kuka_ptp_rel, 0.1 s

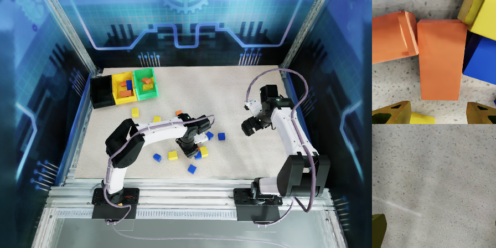R joints -1 78 64 -61 1 -29, 279 -311 150, 24 -1 -97, 46 -88 12, 88. L joints -56 116 84 -58 0 0, 206 -6 46, -1 1 -100, -84 -55 0, 42. Camera -159 -27 943, 49 3 -87, 1 -100 -3

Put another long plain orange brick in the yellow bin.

R: GRIP(88.3)
L: PTP_REL {A1 -0.08, A2 0.06, A3 -1.08, A4 1.24, A5 -0.07, A6 -0.02}
L: GRIP(41.5)
